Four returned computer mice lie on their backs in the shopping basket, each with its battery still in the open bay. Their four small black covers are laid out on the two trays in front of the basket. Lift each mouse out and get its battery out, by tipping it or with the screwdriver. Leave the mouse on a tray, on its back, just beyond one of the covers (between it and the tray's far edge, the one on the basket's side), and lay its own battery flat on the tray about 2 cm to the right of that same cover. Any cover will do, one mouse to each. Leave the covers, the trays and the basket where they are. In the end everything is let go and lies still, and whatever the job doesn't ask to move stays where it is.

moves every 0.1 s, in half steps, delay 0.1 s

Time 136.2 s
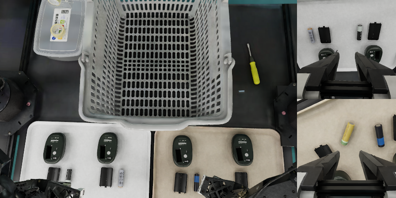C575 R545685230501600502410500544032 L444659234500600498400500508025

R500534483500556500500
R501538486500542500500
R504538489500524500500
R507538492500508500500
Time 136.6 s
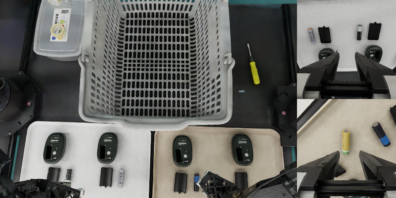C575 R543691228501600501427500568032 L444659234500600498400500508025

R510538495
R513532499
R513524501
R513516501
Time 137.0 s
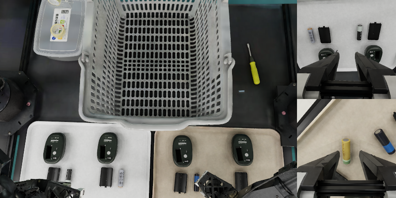C575 R543695228500600500428500569032 L444659234500600498400500508025

R513510501
R514506501
R513506501
R513504501
R513506501
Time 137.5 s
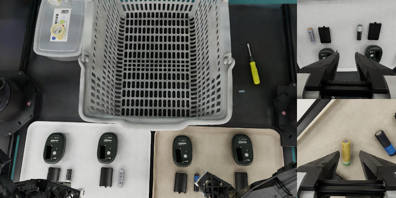C575 R543696228501600501427500569032 L444659234500600498400500508025

R511504500
R506504500
hold
hold
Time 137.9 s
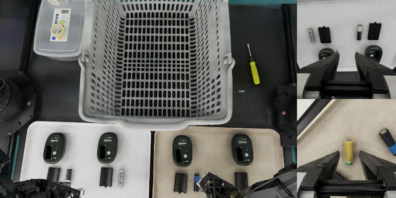C575 R544697228501600501427500568032 L444659234500600498400500508025

hold
R500498500500500500468
R501500503500500500467
R500500500500500500481
R499500502500500500487
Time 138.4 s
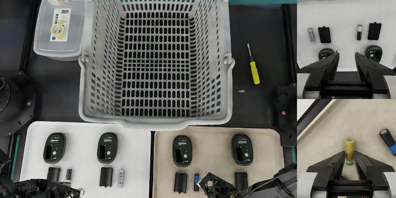C575 R545697227501600501427500568013 L444659234500600498400500508025

R500500500500500500487
R500500500500500500487
R501490503
R500478500
R512460502500492500490
R520440504499482502490
R557446514499454504490
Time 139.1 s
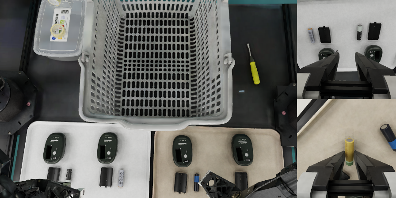C575 R547693229502600502424500565013 L444659234500600498400500508025

R592462523499432504490
R613482529497418501490
R619492531497414501490
R592512527497434501490
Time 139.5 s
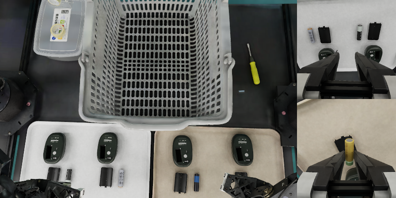C575 R566689234501600503403500523013 L444659234500600498400500508025

R566528519499454502490
R532536510500478500490
R513538505500490500490
R502530501
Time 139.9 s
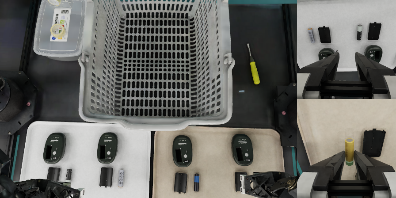C575 R574693236500600502400500503013 L444659234500600498400500508025

R502522501
R502512501
R504508501
R502506501
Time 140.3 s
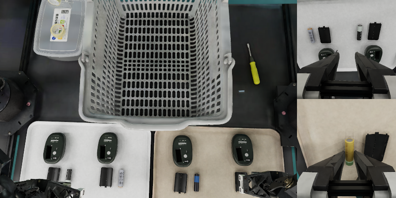C575 R574696236500600501400500503013 L444659234500600498400500508025

R502504501
R502504501
R502504501
hold
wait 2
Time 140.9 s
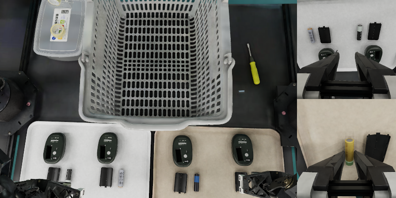C575 R574696236500600502400500503013 L444659234500600498400500508025

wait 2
R498500499498500499514
R500500500500500500513
R499500502500502500511
hold
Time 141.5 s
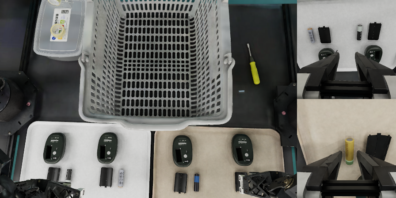C575 R574696236500600502400500502025 L444659234500600498400500508025

hold
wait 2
R498488499
R499478497
R500444494
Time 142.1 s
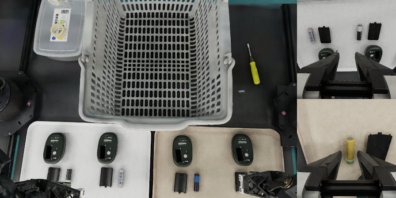C575 R575696237502600504400502502025 L444659234500600498400500508025

R501414486
R512384479
R523368473
R532364472
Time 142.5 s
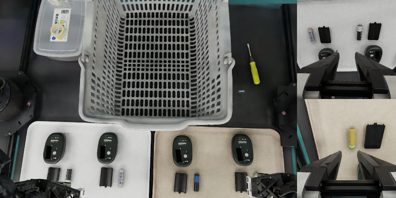C575 R577679235502600504400501504025 L444659234500600498400500508025

R536370473
R527400480
R519426484
R506458490
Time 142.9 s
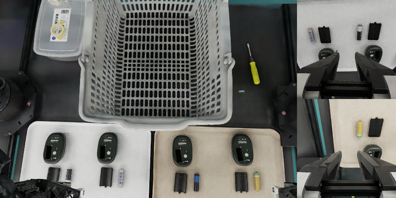C575 R582662232501600504400501503025 L444659234500600498400500508025

R501476492
R498486493
R498488493
R498488493
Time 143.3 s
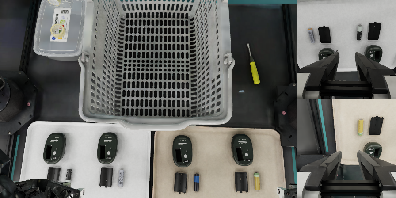C575 R583660231501600504400501503025 L444659234500600498400500508025

R498488493
R498492495
R499496497
hold
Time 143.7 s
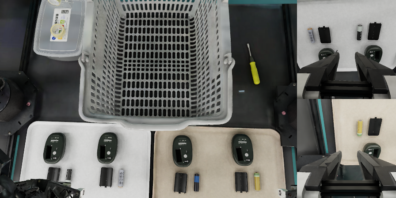C575 R582659231501600503400500503025 L444659234500600498400500508025

hold
hold
hold
hold
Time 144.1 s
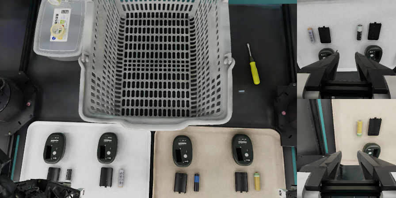C575 R582659231500600502400500503025 L444659234500600498400500508025

hold
hold
hold
hold
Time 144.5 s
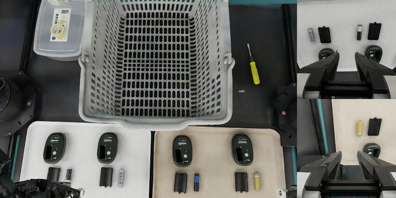C575 R582659231500600502400500503025 L444659234500600498400500508025

hold
hold
hold
hold
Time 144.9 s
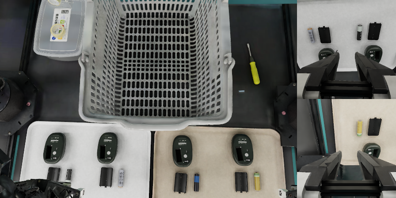C575 R582659231500600502400500503025 L444659234500600498400500508025

done
